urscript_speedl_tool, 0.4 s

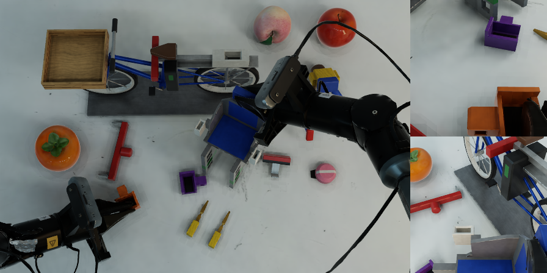R 67 753 344, -74 53 42, 50 2 87, 14. L -140 894 186, 80 48 36, 40 2 -91, 5. Camera 934, 0 94 34, 100 0 0

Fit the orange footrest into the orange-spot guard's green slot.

speedl(in_tool([0.000, 0.001, 0.000, -0.02, 0.00, -0.01]), a=5) # right
rq_move(255) # right
speedl(in_tool([0.061, 0.088, 0.063, 0.18, 0.00, -0.13]), a=5) # left
rq_move(255) # left
